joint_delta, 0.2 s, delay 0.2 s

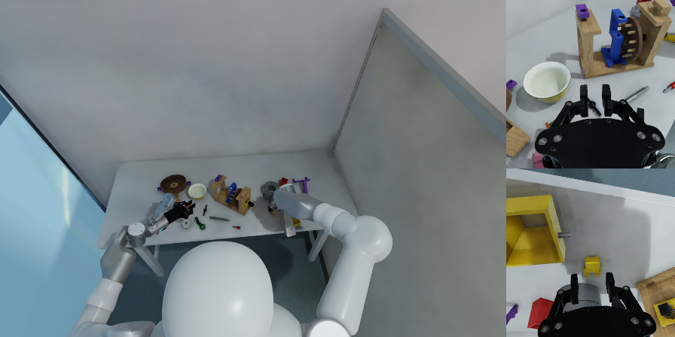R joints 102 30 -128 -72 -46 -41 21, 568 -187 52, 31 10 -95, -29 96 1, 34. L joints -19 46 23 -91 -40 17 -31, 556 193 132, 69 -66 -29, -69 -73 1, 15. Camera -57 -51 1142, 63 -3 -78, -3 -100 1

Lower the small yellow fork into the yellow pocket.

R464474498539483518486501 L500500500500500500500499
